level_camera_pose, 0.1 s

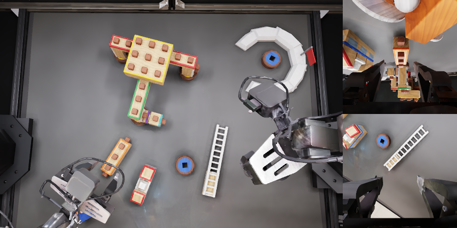R 164 504 -17, -27 96 -11, 83 28 48, 55. L -162 650 -47, 38 71 60, -84 0 54, 53. Camera 712, 0 99 14, 100 0 0
R541626246473596489583528548055 L459662238538571560416500554053

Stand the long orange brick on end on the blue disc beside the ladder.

R541626246473596489583529548056 L460664239538571559416500554054
